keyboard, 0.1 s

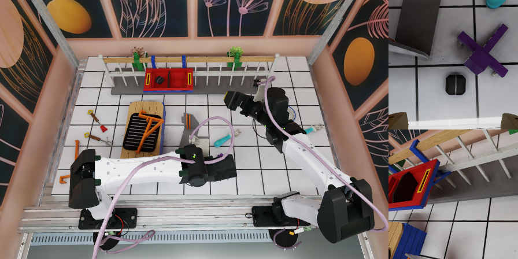R 153 722 526, -48 38 79, 81 55 23, 93. L 15 784 296, 5 88 47, 100 -3 -4, 56. Camera 945, 0 88 48, 100 0 0

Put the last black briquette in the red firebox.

L> d2 f7 s2
